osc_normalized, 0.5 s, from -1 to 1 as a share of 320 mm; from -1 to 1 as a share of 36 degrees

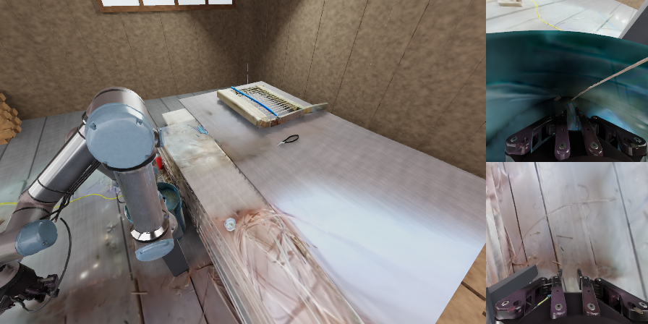R -360 -374 193, 3 0 -100, -97 25 -3, 32. L -49 86 -112, -19 47 -86, 84 54 11, 18. Camera 60 -872 919, 41 64 -65, 84 -54 0

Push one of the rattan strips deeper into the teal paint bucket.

[0.000, 0.000, 0.000, 0.000, 0.000, 0.000, 0.27, -0.005, 0.002, -0.016, 0.000, -0.002, 0.032, 0.59]
